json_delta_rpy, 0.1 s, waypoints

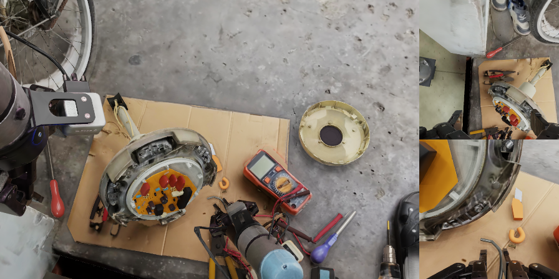R 564 71 37, 41 57 -71, 81 -58 0, 22. L 410 281 533, 2 9 -100, 98 18 4, 88. Camera 338 9 1035, 36 16 -92, 40 -92 0

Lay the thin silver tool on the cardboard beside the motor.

{"right": {"position": {"x": 1.0, "y": 2.6, "z": -6.0}, "rotation": {"roll": -0.6, "pitch": 0.5, "yaw": 0.0}, "grip": 0.00}, "left": {"position": {"x": 0.5, "y": 0.0, "z": -0.7}, "rotation": {"roll": 0.5, "pitch": 0.0, "yaw": 0.0}}}
